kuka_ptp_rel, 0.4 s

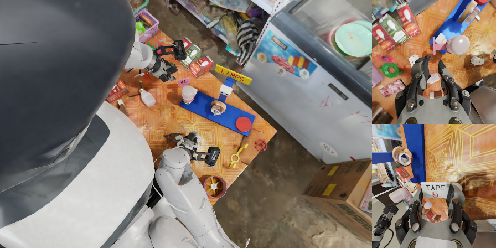R joints -70 -46 19 -132 69 31 -74, 272 -82 108, 60 15 -78, -71 -34 -61, 62. L joints -21 -34 38 -125 -11 33 -23, 385 150 198, 43 -28 -86, -51 -86 2, 17. Camera 128 -177 925, 20 19 -96, 71 -71 1

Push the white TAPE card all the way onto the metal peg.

R: PTP_REL {A1 0.93, A2 -2.32, A3 -4.55, A4 4.93, A5 -15.82, A6 6.56, A7 1.27}
R: GRIP(20.9)
L: GRIP(18.5)
